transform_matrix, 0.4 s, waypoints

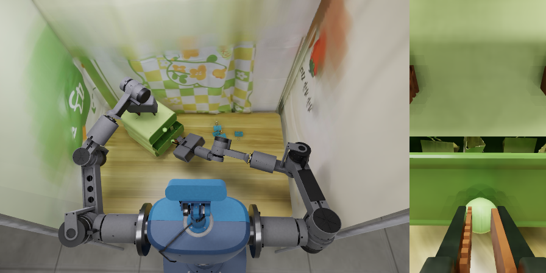R 447 145 127, 51 71 -49, 81 -58 -1, 10. L 547 279 235, 21 0 -98, 1 -100 1, 68. Camera -116 -37 1232, 47 3 -88, 2 -100 -2
right matrix: 0.292 0.812 0.505 0.447 0.393 -0.584 0.710 0.145 0.872 -0.009 -0.490 0.127; gripper: 0.010
left matrix: 0.978 0.007 0.210 0.547 0.007 -1.000 -0.004 0.279 0.210 0.005 -0.978 0.235; gripper: 0.068

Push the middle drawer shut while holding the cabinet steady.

right matrix: 0.248 0.829 0.502 0.468 0.371 -0.560 0.741 0.170 0.895 0.002 -0.446 0.124
left matrix: 0.978 0.005 0.209 0.547 0.006 -1.000 -0.004 0.279 0.209 0.005 -0.978 0.235
